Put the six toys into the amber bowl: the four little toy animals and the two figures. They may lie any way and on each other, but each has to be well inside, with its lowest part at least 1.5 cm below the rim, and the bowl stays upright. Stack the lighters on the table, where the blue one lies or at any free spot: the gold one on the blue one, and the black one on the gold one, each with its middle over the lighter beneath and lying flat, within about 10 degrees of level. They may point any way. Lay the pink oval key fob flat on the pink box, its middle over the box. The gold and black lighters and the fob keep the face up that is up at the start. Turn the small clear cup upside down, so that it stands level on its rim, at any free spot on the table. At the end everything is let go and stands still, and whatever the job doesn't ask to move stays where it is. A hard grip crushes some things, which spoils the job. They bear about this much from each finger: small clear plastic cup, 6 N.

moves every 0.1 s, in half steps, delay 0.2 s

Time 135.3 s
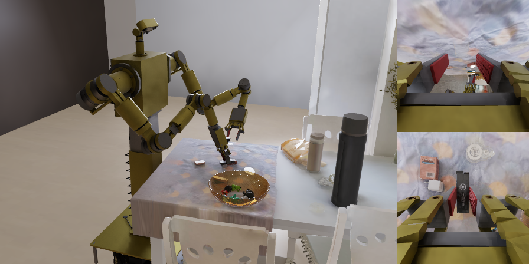C520 R537700696533593513538500408023e460650635 L550701776470564429592499461052e507665817

R485510465499536504500e491514510
R480510456499546504500e488516513
R476510451499552503500e486520514
R473508450498554501500e485520516
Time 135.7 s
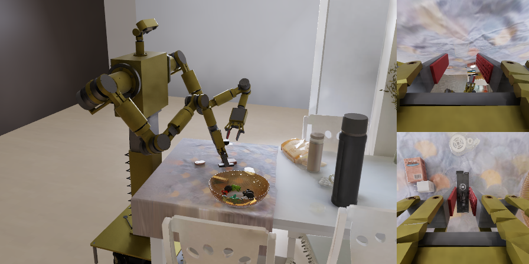C520 R534702687533594503510499401023e458652637 L550701776470564429592499461052e507665817

R473504448498556501500e485520516
R472502453499554498500e485518516
R472502457501550496500e483518512
R474502465501542496500e486516509
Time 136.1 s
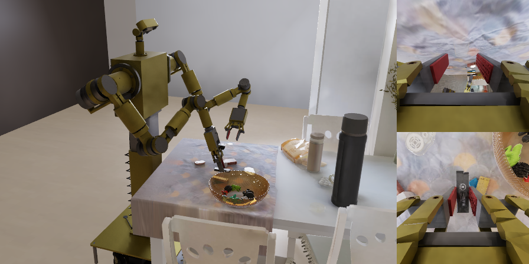C520 R528703676531594487467498406023e455656640 L550701776470564429592499461052e507665817

R480500473499530498500e491510510
R489500487499516498500e494506506
R497500497500506500500e498502501
hold
